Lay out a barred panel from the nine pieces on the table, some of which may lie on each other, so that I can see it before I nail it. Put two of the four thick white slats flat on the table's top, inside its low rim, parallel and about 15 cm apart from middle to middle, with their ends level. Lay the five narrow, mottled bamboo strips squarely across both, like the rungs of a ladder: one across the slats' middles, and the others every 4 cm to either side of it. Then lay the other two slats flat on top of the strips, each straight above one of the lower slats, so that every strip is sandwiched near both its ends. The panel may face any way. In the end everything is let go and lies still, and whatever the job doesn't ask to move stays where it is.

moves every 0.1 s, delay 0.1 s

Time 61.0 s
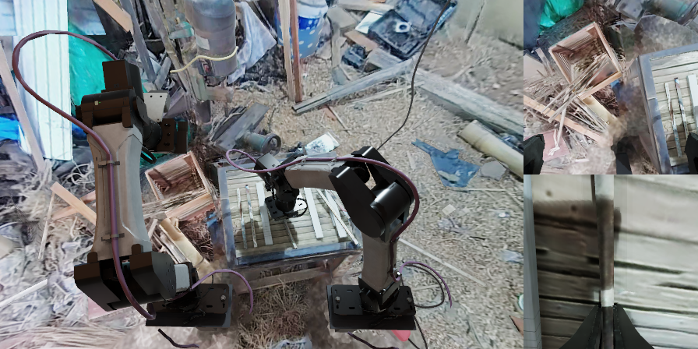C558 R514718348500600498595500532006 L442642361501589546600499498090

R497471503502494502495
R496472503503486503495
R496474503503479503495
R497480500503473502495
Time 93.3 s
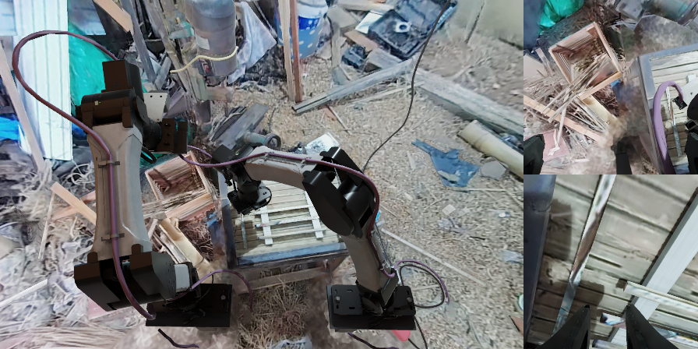C558 R489708349500600499587500548022 L442642361501589546600499498090

R487497501501516501500
R488497502501516501500
R488497503501517501500
R488497503501518501500
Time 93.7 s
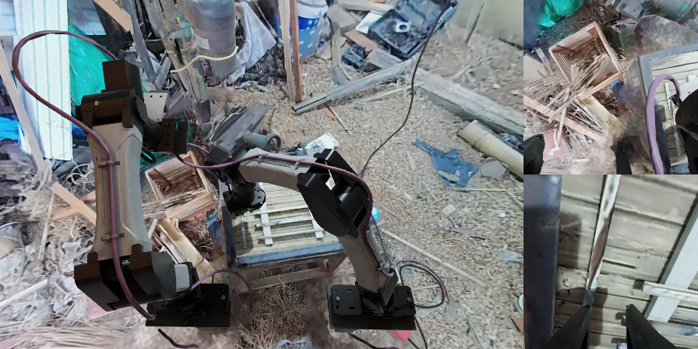C558 R486709349500600499594500535022 L442642361501589546600499498090

R490497502501516501500
R492497503501515501500
R493497503501514501500
R494497504501510501500
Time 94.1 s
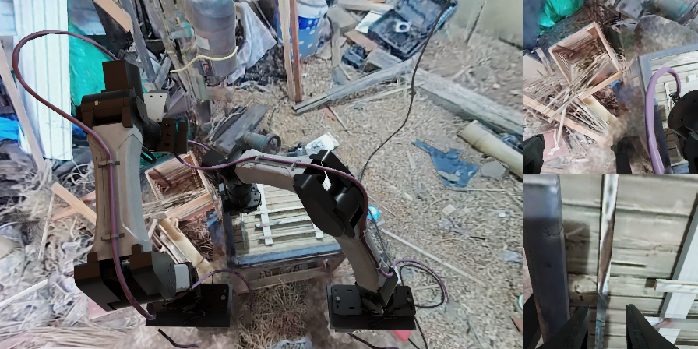C558 R484710348500600499597500523022 L442642361501589546600499498090

R495497504501507501500
R495496504501504501500
R495496504501503501500
R495495504501503501500
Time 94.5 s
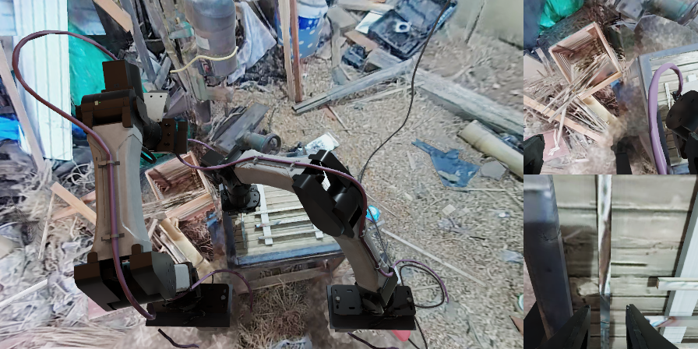C558 R483710348500600499598500517022 L442642361501589546600499498090

R496496504
R497496503
R499498501
hold
